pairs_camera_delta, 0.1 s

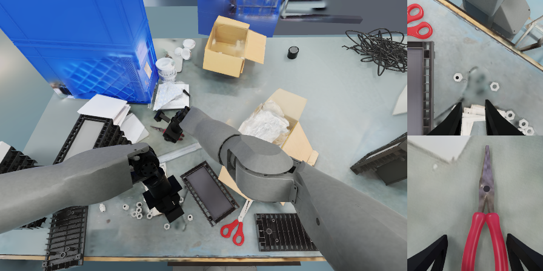R -163 -8 958, -50 31 81, 35 -78 51, 63. L -96 227 623, 25 78 57, -83 48 -30, 23. Base. Head 0 58. Camera 819, 0 -53 -85

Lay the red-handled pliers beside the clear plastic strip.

R: position x=+3 y=-2 z=+1 rotation rx=+0.5 ry=+1.2 rz=-0.3 grip=+1 | L: rotation rx=+0.0 ry=+0.0 rz=-0.1 grip=+1
